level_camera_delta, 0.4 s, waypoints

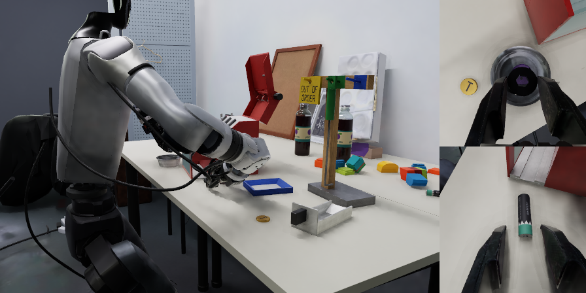R -11 249 815, -48 57 67, 82 1 57, 37. L -161 202 1041, 49 87 -5, -7 -2 -100, 30. Camera 259, 0 19 98, 100 1 0

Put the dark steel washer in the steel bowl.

R500500500500500500499 L504517498500500501495
